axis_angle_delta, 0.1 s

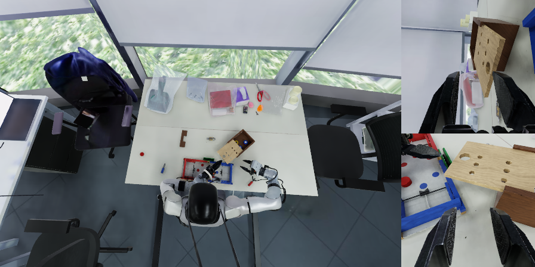R 239 -239 94, 40 78 -47, 89 -46 0, 36. L 240 -100 101, 68 -73 -6, -11 -2 -99, 37. Camera 70 26 1122, 32 0 -95, 5 -100 1

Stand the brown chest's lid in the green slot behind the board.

right position: -0.3 -0.2 -0.1; rotation: 0.10 0.70 -0.71 0.9; gripper: 3.7
left position: -0.9 -1.1 0.3; rotation: 0.09 -0.92 -0.39 3.8; gripper: 3.8
